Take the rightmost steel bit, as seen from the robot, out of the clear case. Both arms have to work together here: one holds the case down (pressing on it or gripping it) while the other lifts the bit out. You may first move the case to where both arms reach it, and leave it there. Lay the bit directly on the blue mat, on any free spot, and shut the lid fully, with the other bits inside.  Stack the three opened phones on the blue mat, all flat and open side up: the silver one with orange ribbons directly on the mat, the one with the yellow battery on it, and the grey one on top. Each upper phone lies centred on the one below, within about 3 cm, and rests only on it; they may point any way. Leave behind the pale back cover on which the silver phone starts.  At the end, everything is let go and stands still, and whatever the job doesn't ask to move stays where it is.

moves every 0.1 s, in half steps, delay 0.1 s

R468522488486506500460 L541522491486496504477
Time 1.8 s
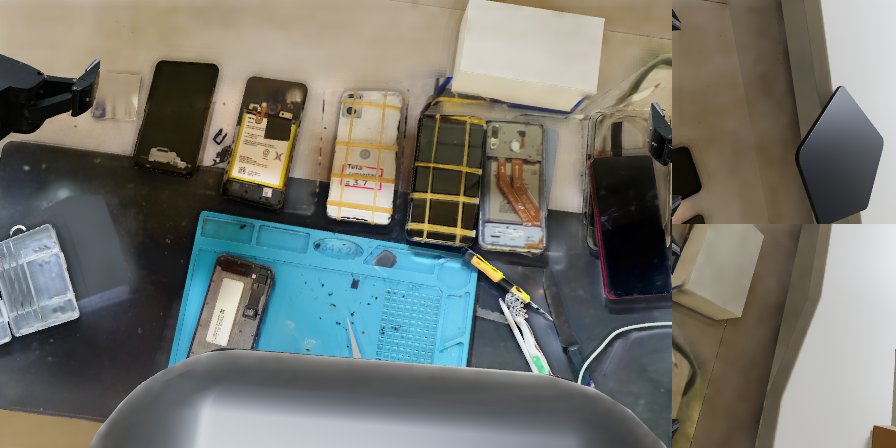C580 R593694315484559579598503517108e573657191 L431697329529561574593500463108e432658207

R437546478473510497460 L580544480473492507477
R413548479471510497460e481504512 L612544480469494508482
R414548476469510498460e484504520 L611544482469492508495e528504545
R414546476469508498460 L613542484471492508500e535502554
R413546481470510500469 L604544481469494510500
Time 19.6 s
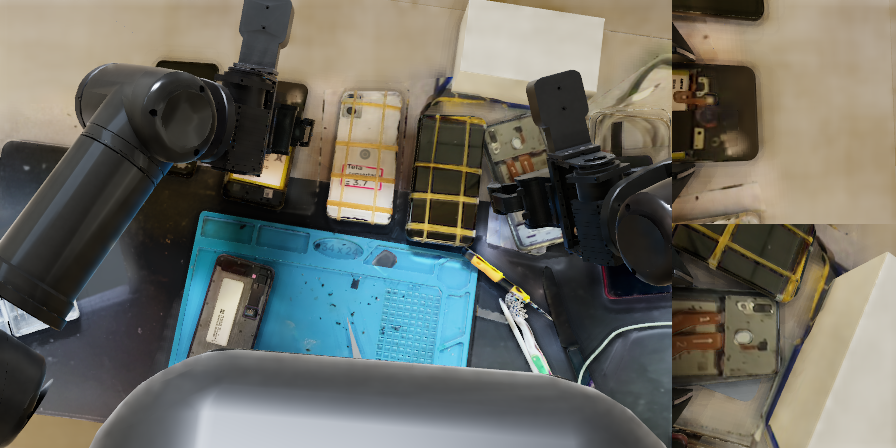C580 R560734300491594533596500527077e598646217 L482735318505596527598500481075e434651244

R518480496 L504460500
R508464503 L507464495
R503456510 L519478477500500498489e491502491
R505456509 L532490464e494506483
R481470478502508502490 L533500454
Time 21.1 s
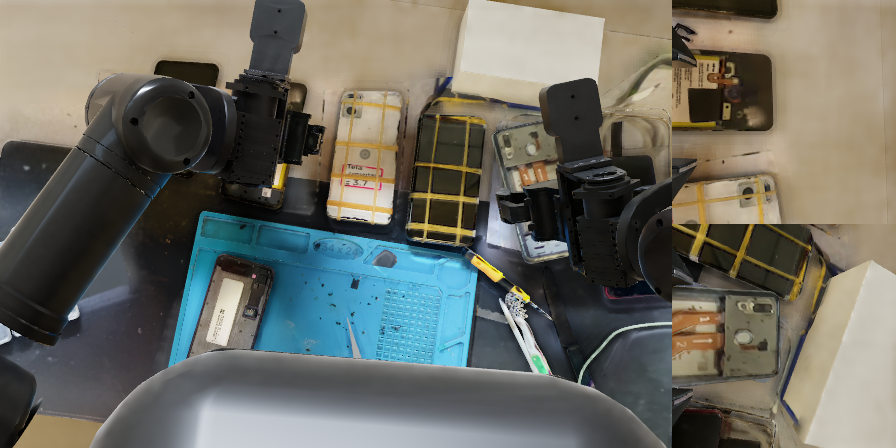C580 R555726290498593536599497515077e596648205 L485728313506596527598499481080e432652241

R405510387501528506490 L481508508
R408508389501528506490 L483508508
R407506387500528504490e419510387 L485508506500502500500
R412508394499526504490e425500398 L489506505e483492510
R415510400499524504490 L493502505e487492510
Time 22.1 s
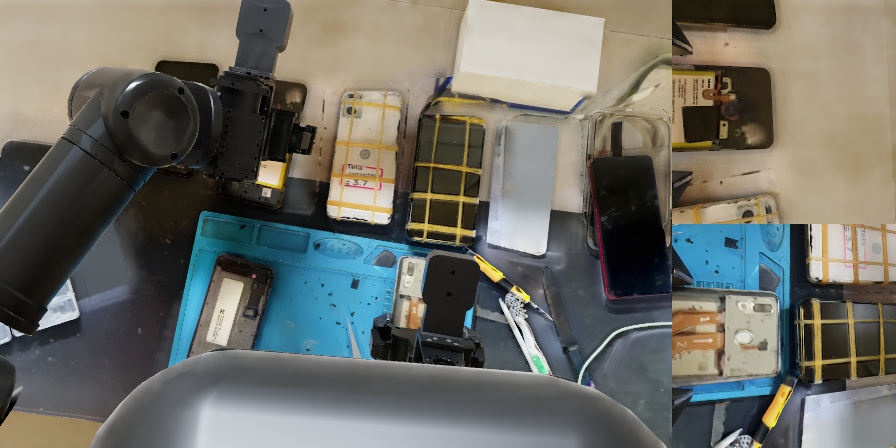C580 R528732257506593537599500484077e574652174 L482730314506596527598500480084e429651243

Re511502511
hold
hold
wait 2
L500502504
L499506510
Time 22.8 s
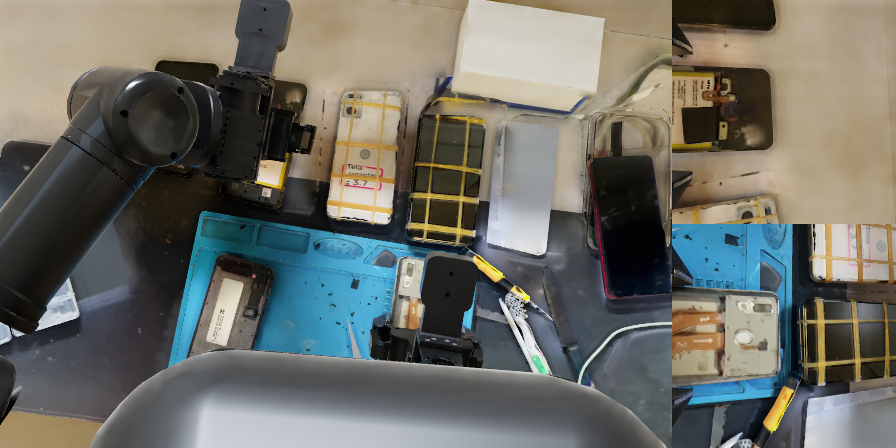C580 R528733257506593538599500484077e575653175 L482730315506596527598500480084e429651244

L501506510
L503506510500498500500
L503506510
L503504508
L503508508
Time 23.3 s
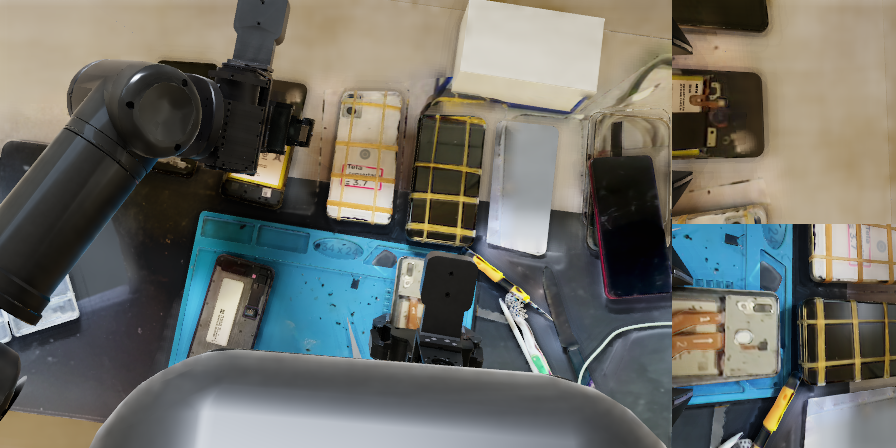C580 R528733257506592538599500484077e575653175 L481731317505596527598500481084e430650246

L505512505
L504512503
L504512501
L504508500
L504510500
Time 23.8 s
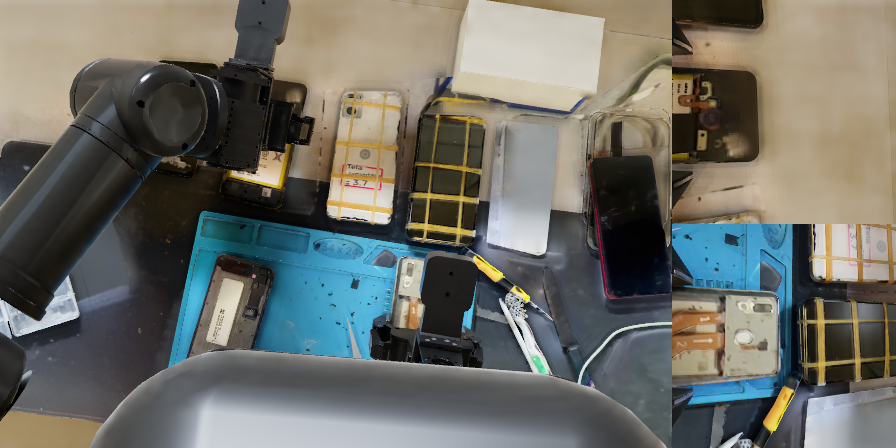C580 R528733257506592538599500484077e575653175 L481734318505596527598500481084e431650247

L504512500e495496507
L504508498e493494507
L498504500500500500476
L500500500500500500476
L502500500500500500483
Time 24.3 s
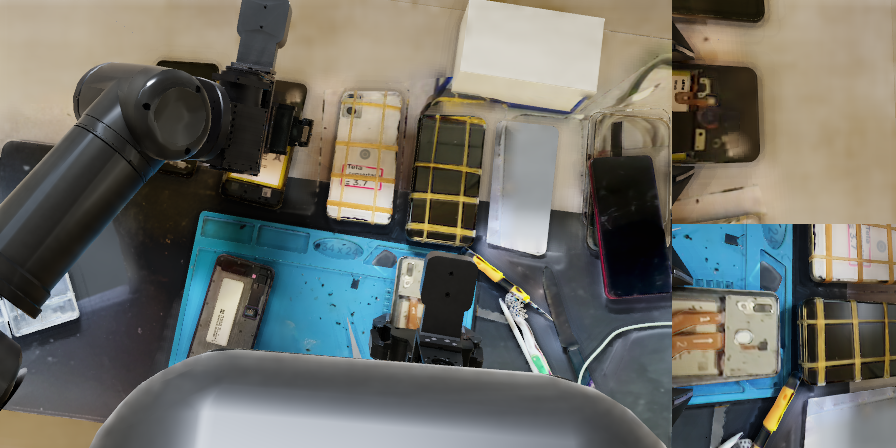C580 R528733257506592538599500484077e575653175 L481736318505596527598500481075e430649248

L500500500500500500486
L502500500500500500486
L502500500500500500486
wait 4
R500498500500500500514
R500498500500500500511
R498498500500500500508 L500478500
